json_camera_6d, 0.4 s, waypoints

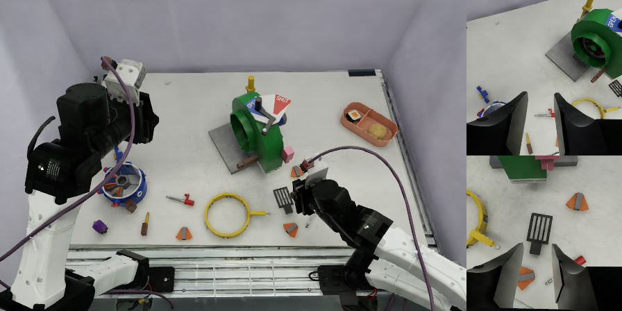R 181 98 901, -35 -41 84, 91 -36 21, 34. L -185 -85 699, 30 -54 79, 95 26 -18, 31. Camera 971, -2 -51 -86
{"right": {"position": [0.181, 0.098, 0.901], "rotation": [-0.214, -0.840, -0.499, 0.911, -0.357, 0.209], "gripper": 0.034}, "left": {"position": [-0.185, -0.085, 0.699], "rotation": [0.111, -0.802, -0.588, 0.947, 0.264, -0.182], "gripper": 0.031}}

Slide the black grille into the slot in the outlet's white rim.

{"right": {"position": [0.181, 0.143, 0.914], "rotation": [-0.100, -0.887, -0.452, 0.963, -0.201, 0.180], "gripper": 0.040}, "left": {"position": [-0.185, -0.085, 0.699], "rotation": [0.110, -0.801, -0.589, 0.948, 0.263, -0.181], "gripper": 0.032}}
